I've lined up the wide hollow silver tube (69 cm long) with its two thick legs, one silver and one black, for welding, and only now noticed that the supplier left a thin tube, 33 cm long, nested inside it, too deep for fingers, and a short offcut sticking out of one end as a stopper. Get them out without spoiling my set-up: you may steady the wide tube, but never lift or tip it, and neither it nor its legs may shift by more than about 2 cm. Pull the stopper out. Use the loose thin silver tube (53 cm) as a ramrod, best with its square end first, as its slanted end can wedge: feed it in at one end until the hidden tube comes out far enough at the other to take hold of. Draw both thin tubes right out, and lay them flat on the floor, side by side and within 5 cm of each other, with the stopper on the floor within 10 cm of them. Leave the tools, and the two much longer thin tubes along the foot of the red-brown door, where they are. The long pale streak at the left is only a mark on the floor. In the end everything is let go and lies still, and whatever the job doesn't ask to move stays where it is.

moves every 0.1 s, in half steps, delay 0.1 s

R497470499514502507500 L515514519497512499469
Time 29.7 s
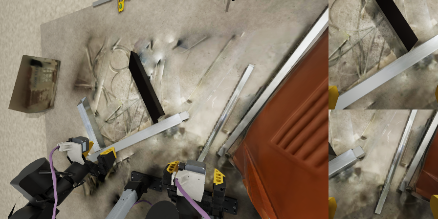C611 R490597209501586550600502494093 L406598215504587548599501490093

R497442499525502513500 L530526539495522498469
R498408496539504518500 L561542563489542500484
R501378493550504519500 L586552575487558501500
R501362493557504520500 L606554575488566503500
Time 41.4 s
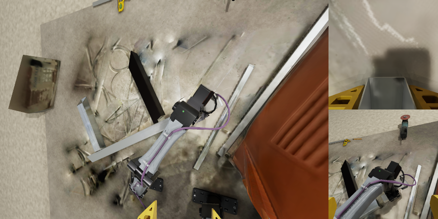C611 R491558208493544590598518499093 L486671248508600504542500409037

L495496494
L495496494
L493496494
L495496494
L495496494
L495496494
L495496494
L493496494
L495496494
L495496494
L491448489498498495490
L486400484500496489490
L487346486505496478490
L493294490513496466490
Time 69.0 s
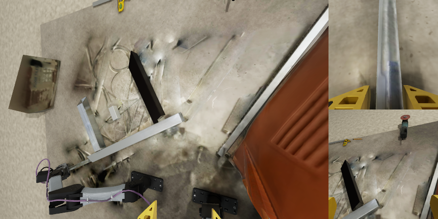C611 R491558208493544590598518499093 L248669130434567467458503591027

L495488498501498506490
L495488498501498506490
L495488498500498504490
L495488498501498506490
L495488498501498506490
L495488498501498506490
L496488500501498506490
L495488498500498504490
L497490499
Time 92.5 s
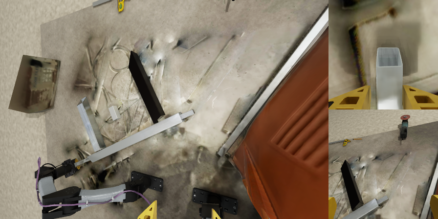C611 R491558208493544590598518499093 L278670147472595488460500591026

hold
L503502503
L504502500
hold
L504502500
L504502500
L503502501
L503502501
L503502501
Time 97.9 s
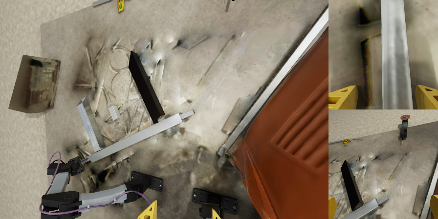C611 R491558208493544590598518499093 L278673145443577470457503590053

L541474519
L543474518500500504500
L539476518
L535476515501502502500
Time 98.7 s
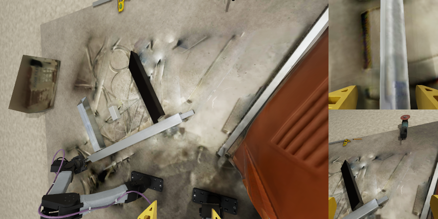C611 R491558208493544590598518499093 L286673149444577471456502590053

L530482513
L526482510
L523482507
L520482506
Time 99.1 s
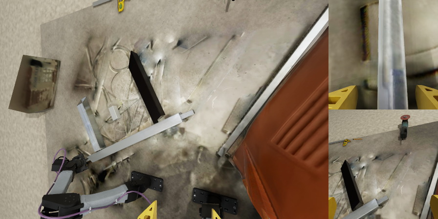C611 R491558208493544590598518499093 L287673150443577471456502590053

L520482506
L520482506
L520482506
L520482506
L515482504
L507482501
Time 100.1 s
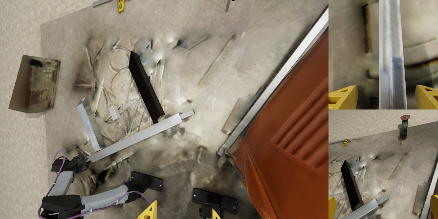C611 R491558208493544590598518499093 L290671151443577471457501590053

L501498497
L499496498
L499496498
L499496498
L499496498
L499496498
L499496498
L499496498
L499496498499500498460
L499496498499500498460
L497496499500500500465
L497496497500500500473
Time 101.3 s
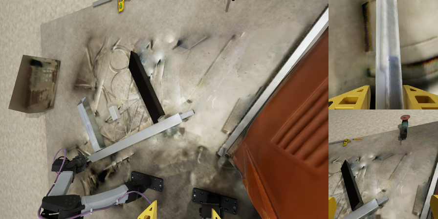C611 R491558208493544590598518499093 L290671152443577471457502590027

L497496497500500500473
L497496497500500500473
L480494489498500501490
L463494481495500504490
L439490477496502506490
L416490474500504509490
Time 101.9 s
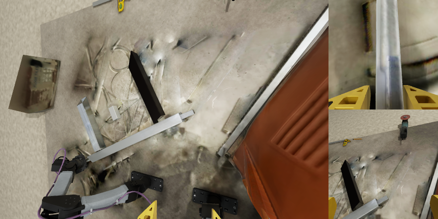C611 R491558208493544590598518499093 L290671151443577471458503591027

L385490457498502516490
L367490448500502520490
L363492443497504519490
L363494443497504519490
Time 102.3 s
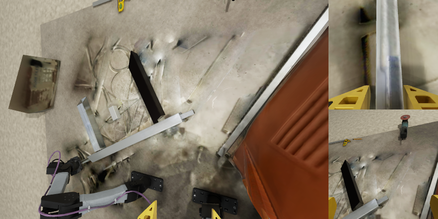C611 R491558208493544590598518499093 L277670145442575470457503590027

L365492442496506519490
L364492440494504520490
L363492438495504522490
L361490435493504523490
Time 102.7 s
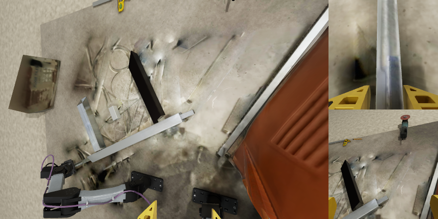C611 R491558208493544590598518499093 L260670137438572469458503591027

L369470438494502527490
L380448442494502531490
L417404460495502528490
L445368479497502528490
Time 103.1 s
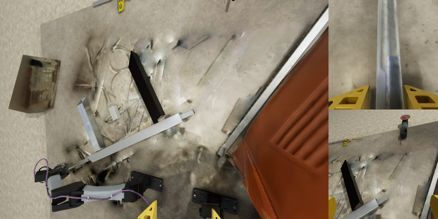C611 R491558208493544590598518499093 L243667129433566467457502590027

L487354525498508521490
L513350564499514518490
L535352607499522518490
L537334652501532528490
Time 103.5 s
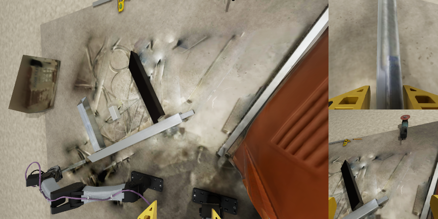C611 R491558208493544590598518499093 L244658130433566467459503591027

L534330680503538536490
L531338683506540539490
L528358676508540538490
L527380670508540533490
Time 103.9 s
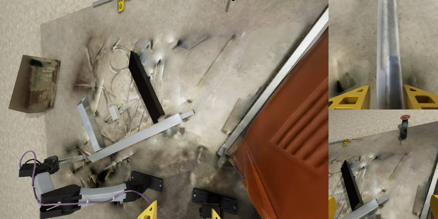C611 R491558208493544590598518499093 L256646158429567480476504597027

L527402670509542531490
L529414678510546528490
L536418683513550529490
L541414685515552528490
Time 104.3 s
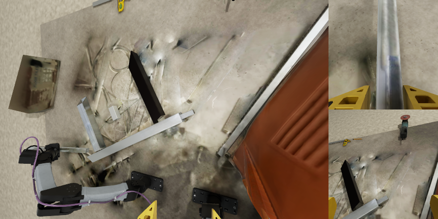C611 R491558208493544590598518499093 L266643183426567495497504600027

L551410683516552530490
L555404681518550531490
L562404678520550530490
L568404678522550530490
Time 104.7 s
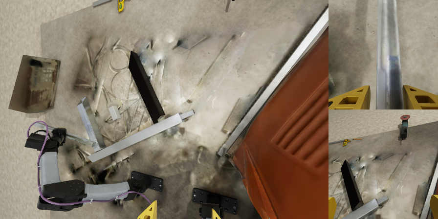C611 R491558208493544590598518499093 L280644210428568513522504598027

L577406674523552527490
L585410670523552527490
L593410664524552524490
L599410664526552524490
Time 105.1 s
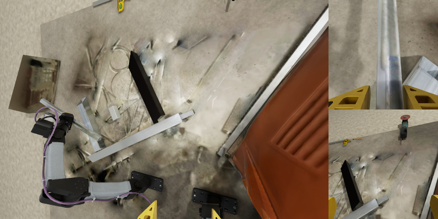C611 R491558208493544590598518499093 L296643234434568531545503589027

L608408658526552524490
L613406655527552521490
L623408649529552520490
L628408644530554517490
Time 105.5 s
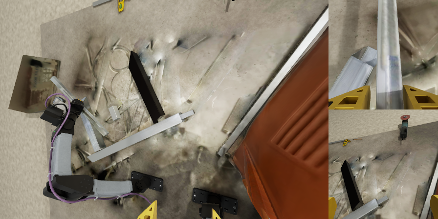C611 R491558208493544590598518499093 L317643255443568546565504576027

L630428635528552514490
L629450627525552513490
L617478616525546511490
L609504611523544507490
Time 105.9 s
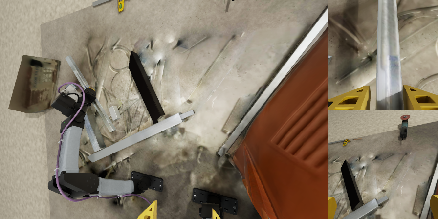C611 R491558208493544590598518499093 L340644271456568559582503557027

L576530591523534507490
L546556578523526507490
L517596554518516505490
L505616540514510502490
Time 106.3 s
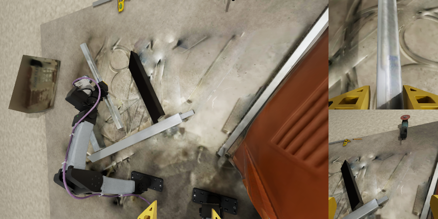C611 R491558208493544590598518499093 L354651279466567566590503544027

L500610529511508500490
L499590527511508500490
L497560528513508501490
L502554519510508498490
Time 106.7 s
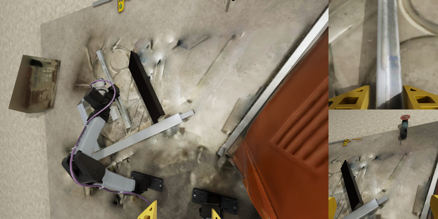C611 R491558208493544590598518499093 L356670278467571562590504543027

L506554513505508498526
L507558510503508497526
L507558510503508497526
L505556506500508496500
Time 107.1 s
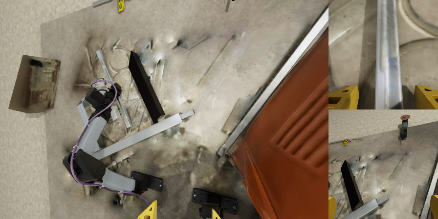C611 R491558208493544590598518499093 L355671279467570564590503543052

L507552506500508496500
L507550506500508496500
L509552505499508494500
L509552505499508494500
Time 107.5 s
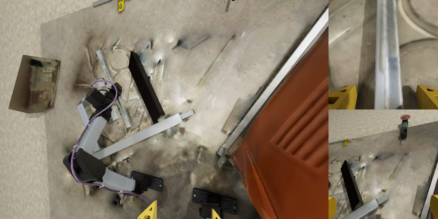C611 R491558208493544590598518499093 L355671279467569564590503543055

L503526507503504497500
L495502509505498498500
L495502509505500498500
L495504509505500498500
L498504510507500497500
L498504510507500497500
L498504510507500497500
L498504510507500497500
L498504510507500497500
L498504510505502498500
L499506507
L497508503
L499510503
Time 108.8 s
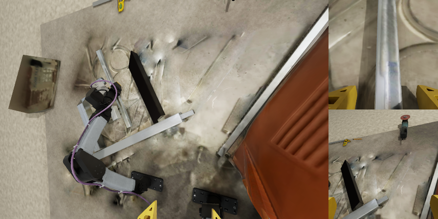C611 R491558208493544590598518499093 L355671280466568565590503544055

L499510503
L499510503
L500476504502504499500
L501442508502506499500
L501390506502506499500
L502336505502506499500
L534306507502516499500
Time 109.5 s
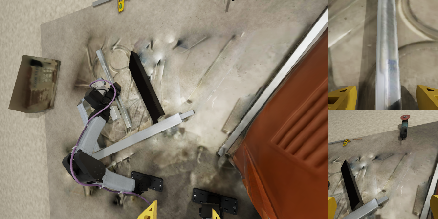C611 R491558208493544590598518499093 L355667279467570564590503543055

L568310500499528498500
L623394480482544493500
L666478465466556489500
L693524462458566488500
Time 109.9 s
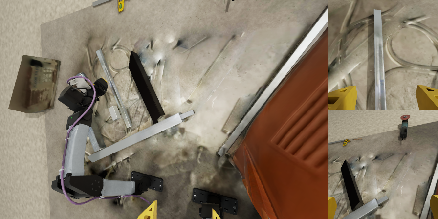C611 R491558208493544590598518499093 L362639281472567569593502536055

L697528460458568490500
L686508456464568494500
L677482456472568497500
L675486455471568500500
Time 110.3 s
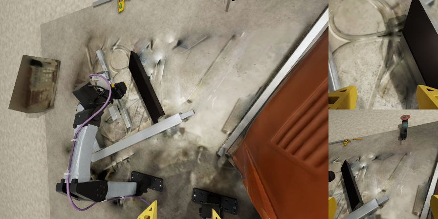C611 R491558208493544590598518499093 L391644277496580560600502505055

L675498455470568500500
L673508445466570502500
L670520435462570504500
L663528423462570508500
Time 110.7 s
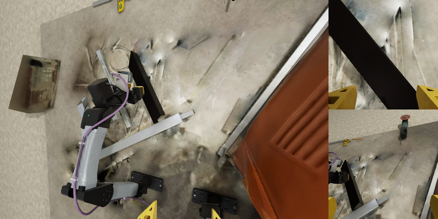C611 R491558208493544590598518499093 L417642273512586549596502473055

L658538417461570511500
L650550405459570516500
L640554402459570521500
L635556396460570524500
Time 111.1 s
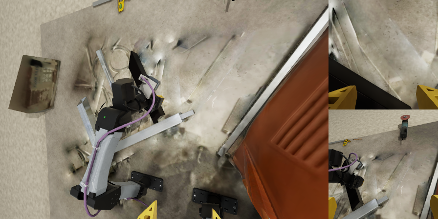C611 R491558208493544590598518499093 L443643263520592534582503443055

L629556392462570528500
L608554397467562530500
L587550406472556530500
L553542428476542526500
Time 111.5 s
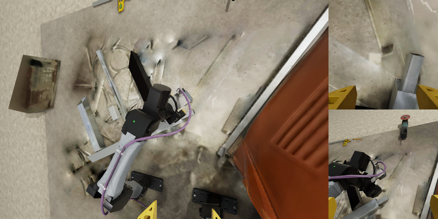C611 R491558208493544590598518499093 L467647250520596517558502418055

L528534446481530522500
L505528463484518518500
L492524473485512515500
L487524482486508513500
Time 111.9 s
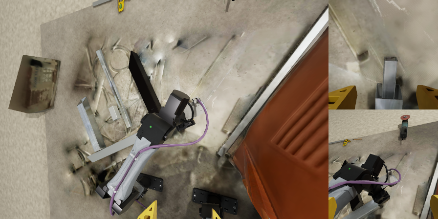C611 R491558208493544590598518499093 L474649244517598511546502411055

L488524483486508513500
L490526483485506511500
L490526483485506511500
L489526481487506510500
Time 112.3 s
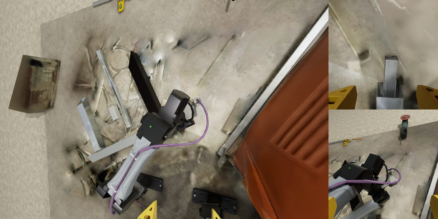C611 R491558208493544590598518499093 L474648244516598511546502411055

L489526481487506510500
L490526483487506510500
L490526483487506510500
L490526483487506510500
L490526483487506510500
L489526481487506510500
L490522483489506509500
L492514486492504506500
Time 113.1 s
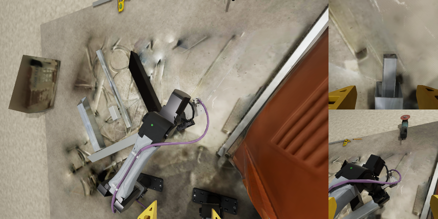C611 R491558208493544590598518499093 L474650244514599508545501411055

L495506489494504505500
L496506491494502505500
L496506491495502504500
L496506491495502504500
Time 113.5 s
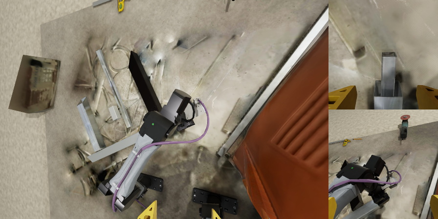C611 R491558208493544590598518499093 L473651243513599507544500410055

L496508491495502504500
L496508491495502504500
L496508491495502504500
L496508491495502504500
L496508491495502502500
L498508490495502502500
L499506492
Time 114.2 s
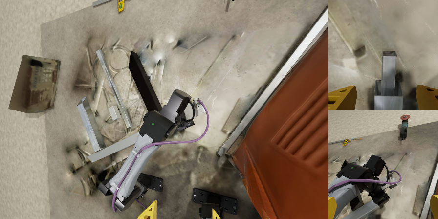C611 R491558208493544590598518499093 L473651243513599507544501410055

L499506492
L499506494
L499506494
L500506496
L500506496
L500506496
L500504496
L500504496
L500502496
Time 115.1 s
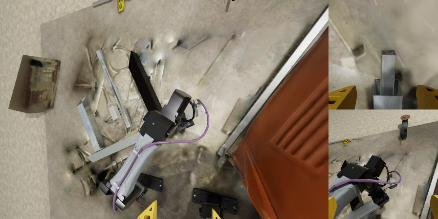C611 R491558208493544590598518499093 L473652243512599506544500410055

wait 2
L503526497
L505550498
L505588498
L506612499
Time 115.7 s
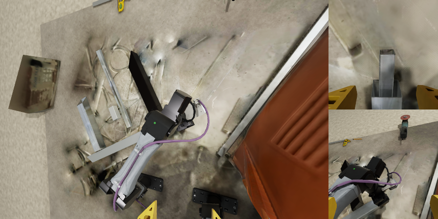C611 R491558208493544590598518499093 L472655242511599504544499410055

L509606505
L511586510507500497500
L513554514509500496500
L513534514509500496500
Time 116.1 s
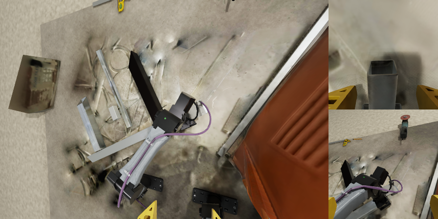C611 R491558208493544590598518499093 L472670240510600502543497410055

L511520510506500495500
L506518504
L502518499502500499460
L501516497500500500460
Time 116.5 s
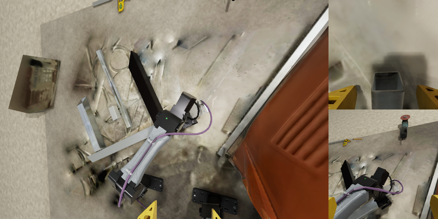C611 R491558208493544590598518499093 L473671242512599505543499410046

L498516496500500500477
L500516496
L500516496
L498516496
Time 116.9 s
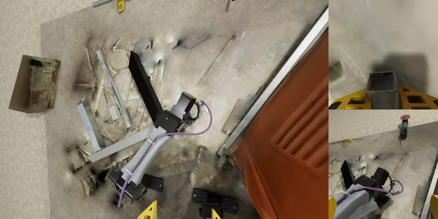C611 R491558208493544590598518499093 L473671242512599505543499410016

L498510496
L497502499
L497504499
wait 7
L497504499
L497504499
L499504498
L499504498
L498504496
L498502496
L498504496498498501494
L498504496498498501494
L497502497498498501494
L497502497498498501504
L498504496
L524496509502498490500
L548488520509498481500
L567486532511498475500
L586482541513498470500
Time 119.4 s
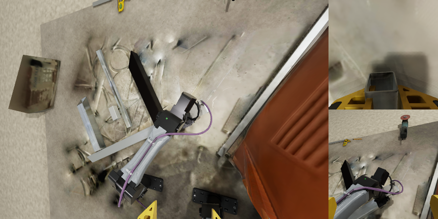C611 R491558208493544590598518499093 L473671242511599505543500410016

L613480552518500461500
L634478561519502454500
L629480554517502455500
L634478556518504452500
